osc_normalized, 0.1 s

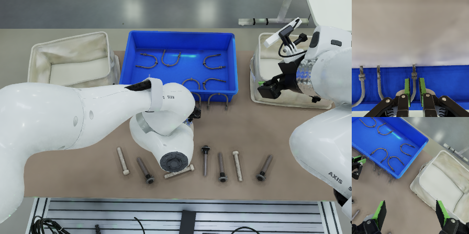R 445 -233 291, 64 16 -75, 53 -80 28, 86. L 515 8 39, 82 -4 -57, 5 100 0, 17. Camera -1 0 853, 49 3 -87, 2 -100 -2

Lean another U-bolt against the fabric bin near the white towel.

[0.000, 0.000, 0.000, 0.000, 0.000, 0.000, -1.00, -0.012, 0.026, 0.079, -0.014, 0.010, 0.024, 0.60]
